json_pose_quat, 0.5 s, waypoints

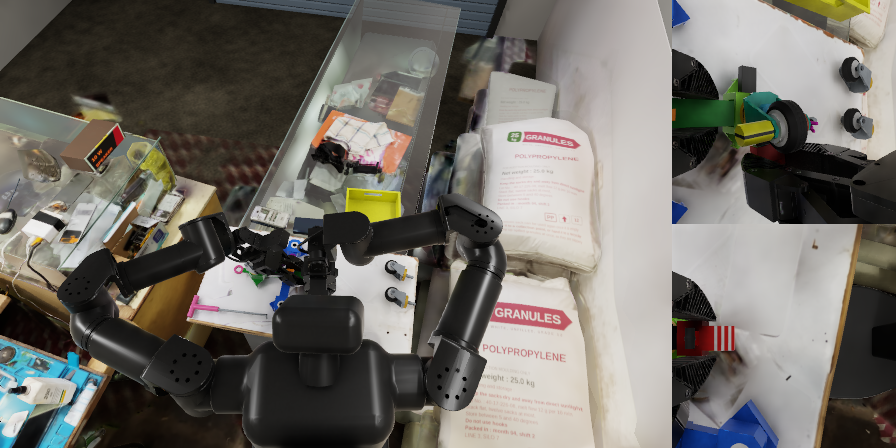R 292 -1 62, 1 -2 -100, 1 100 -2, 31. L 348 52 35, -11 -70 -71, -99 15 0, 24. Camera -159 -7 1091, 55 -3 -84, -2 -100 3
{"right": {"position": [0.292, -0.001, 0.062], "rotation": [0.005, 0.004, 1.000, -0.009], "gripper": 0.031}, "left": {"position": [0.348, 0.052, 0.035], "rotation": [0.289, 0.601, -0.702, 0.250], "gripper": 0.024}}

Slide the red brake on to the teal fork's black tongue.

{"right": {"position": [0.304, -0.001, 0.061], "rotation": [0.008, 0.007, 1.000, -0.010], "gripper": 0.000}, "left": {"position": [0.347, 0.052, 0.035], "rotation": [0.290, 0.600, -0.702, 0.249], "gripper": 0.000}}
